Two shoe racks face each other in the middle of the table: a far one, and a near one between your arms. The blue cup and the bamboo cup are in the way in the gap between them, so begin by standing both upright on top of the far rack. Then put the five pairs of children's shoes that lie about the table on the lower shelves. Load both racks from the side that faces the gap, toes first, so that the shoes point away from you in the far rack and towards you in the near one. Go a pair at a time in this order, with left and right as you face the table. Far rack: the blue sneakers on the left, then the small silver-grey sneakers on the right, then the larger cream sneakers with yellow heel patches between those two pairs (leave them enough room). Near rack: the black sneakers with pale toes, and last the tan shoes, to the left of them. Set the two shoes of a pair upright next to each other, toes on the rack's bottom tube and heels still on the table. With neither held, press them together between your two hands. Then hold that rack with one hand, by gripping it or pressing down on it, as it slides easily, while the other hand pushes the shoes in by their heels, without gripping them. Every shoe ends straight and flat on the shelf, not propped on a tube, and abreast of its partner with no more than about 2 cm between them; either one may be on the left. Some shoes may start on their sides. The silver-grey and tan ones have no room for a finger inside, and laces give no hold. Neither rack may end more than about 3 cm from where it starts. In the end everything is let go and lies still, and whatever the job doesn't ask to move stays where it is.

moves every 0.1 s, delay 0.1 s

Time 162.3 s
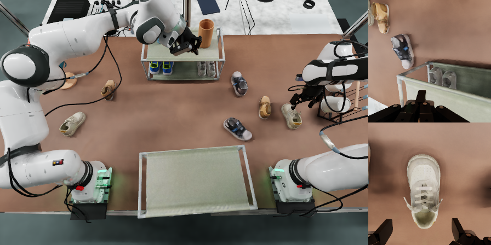C570 R659709345506593464600496508089e638565283 L514664407550586511413549505000e379608336

R499509491502498504500 L501502501
R496505497502498504500
R496502499502498503500
R497501500502498503500
R497501500502498503500
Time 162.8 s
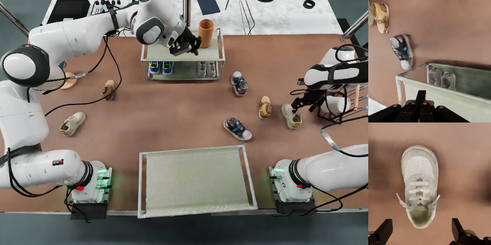C570 R660711343505593464600497508089e639565283 L514664407549586511413549505000e379608336

R497500500502498503500
R497500500501498503500 L502500501
R497499499501499503500 L502500501
R497499500 L502500501
R496499500 L502500501
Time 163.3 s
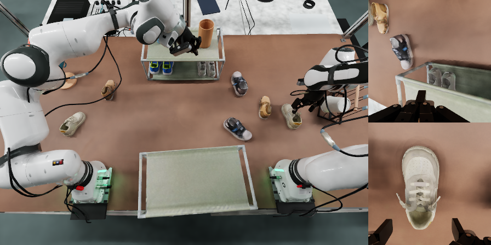C570 R660712343505594465599499511089e639565283 L514664407549586511413549505000e379608336

R496498500 L502500501
R496498500 L502500501
R497498500 L502499501
R498498500 L502499501
hold
